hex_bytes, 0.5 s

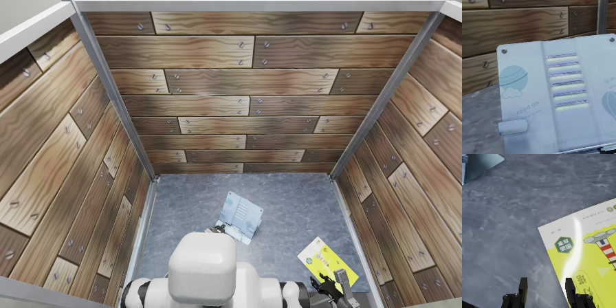R 403 1112 206, -33 62 71, 94 15 30, 44. L -41 1144 466, 57 22 79, 80 7 -60, 4. Camera 1173, 0 75 66, 100 0 0

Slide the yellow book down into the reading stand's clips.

74D80D6D277098FA075D0800800800800800800FFF
